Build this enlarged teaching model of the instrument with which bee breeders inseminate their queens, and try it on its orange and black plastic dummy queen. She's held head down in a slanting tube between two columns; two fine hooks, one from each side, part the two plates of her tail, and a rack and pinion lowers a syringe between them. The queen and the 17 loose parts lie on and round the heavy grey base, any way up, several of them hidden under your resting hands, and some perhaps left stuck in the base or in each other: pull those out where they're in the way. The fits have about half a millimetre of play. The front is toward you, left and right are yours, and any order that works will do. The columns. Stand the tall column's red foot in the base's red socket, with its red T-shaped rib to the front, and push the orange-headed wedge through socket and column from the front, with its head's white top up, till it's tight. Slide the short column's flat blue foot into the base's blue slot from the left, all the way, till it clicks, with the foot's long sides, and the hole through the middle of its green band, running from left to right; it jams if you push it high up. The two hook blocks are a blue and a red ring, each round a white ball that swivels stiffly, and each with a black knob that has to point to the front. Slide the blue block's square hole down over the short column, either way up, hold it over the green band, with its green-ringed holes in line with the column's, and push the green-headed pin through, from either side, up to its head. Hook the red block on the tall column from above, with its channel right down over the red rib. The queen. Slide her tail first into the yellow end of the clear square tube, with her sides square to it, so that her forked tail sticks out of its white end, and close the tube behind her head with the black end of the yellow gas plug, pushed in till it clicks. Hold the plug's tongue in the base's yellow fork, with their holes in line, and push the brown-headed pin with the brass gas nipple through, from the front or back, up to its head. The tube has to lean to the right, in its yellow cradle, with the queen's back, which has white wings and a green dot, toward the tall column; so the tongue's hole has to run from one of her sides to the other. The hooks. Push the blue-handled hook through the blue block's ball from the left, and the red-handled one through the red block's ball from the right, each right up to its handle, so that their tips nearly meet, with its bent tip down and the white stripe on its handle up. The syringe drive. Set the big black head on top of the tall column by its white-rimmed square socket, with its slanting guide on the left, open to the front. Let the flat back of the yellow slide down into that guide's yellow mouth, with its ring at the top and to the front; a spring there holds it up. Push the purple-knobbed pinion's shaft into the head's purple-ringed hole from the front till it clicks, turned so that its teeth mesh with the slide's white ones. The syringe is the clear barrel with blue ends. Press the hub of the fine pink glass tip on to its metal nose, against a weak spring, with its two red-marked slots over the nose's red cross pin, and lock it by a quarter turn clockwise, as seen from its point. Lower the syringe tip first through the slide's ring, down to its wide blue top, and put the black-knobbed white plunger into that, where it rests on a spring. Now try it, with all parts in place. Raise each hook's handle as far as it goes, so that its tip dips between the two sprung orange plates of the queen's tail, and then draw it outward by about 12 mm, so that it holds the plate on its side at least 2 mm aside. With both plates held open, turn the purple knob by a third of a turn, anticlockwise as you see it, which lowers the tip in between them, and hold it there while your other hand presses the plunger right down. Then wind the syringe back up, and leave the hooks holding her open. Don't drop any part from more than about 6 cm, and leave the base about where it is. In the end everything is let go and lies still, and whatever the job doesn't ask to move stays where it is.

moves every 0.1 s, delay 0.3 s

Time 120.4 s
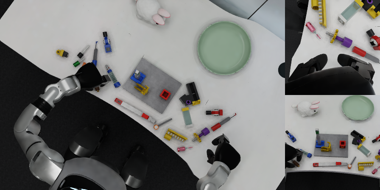C586 R564835225471594518551500586020e539800166 L461847280506599484594500534024e411805242

L500508498
L500506499
L500503499
L500502499
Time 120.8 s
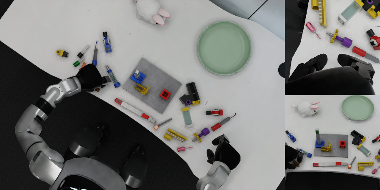C586 R564835225471594518551500586020e539800166 L461850280506599484594500534024e412805242

L500502499
L500502499
L500502499
L500502499
